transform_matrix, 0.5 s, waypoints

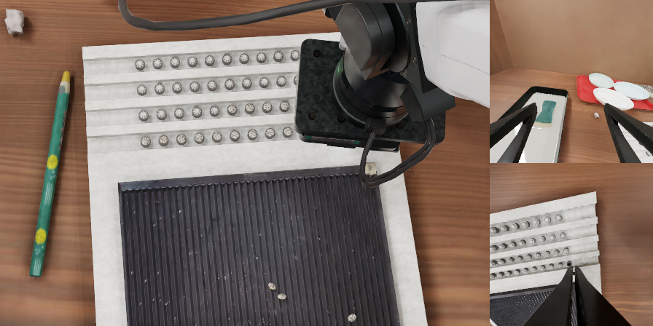R 278 -123 40, 10 -2 -99, -7 -100 1, 5. L 243 265 178, 100 5 -9, 5 -99 11, 95. Camera 4 8 730, 33 -7 -94, 1 -100 7
right matrix: 0.992 -0.072 0.103 0.278 -0.071 -0.997 -0.020 -0.123 0.105 0.013 -0.994 0.040; gripper: 0.005
left matrix: 0.081 0.055 0.995 0.243 0.118 -0.992 0.045 0.265 0.990 0.114 -0.086 0.178; gripper: 0.095

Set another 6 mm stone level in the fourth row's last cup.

right matrix: 0.988 -0.073 0.138 0.287 -0.072 -0.997 -0.005 -0.117 0.139 -0.005 -0.990 0.052; gripper: 0.001
left matrix: 0.079 0.055 0.995 0.243 0.118 -0.992 0.045 0.265 0.990 0.114 -0.085 0.178
